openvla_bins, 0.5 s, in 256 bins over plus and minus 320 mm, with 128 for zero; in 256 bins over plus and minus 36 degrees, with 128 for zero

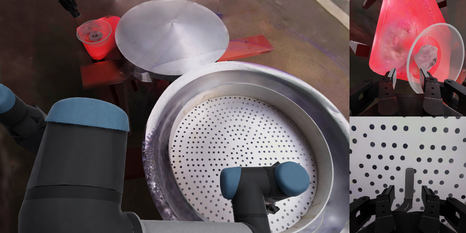R 273 279 755, 0 48 88, 55 73 -40, 43. L -536 -556 1173, 38 66 65, 72 23 -65, 37. Camera 864, 0 -48 -88

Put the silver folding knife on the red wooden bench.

128 135 138 128 129 130 127 128 128 128 128 128 128 110
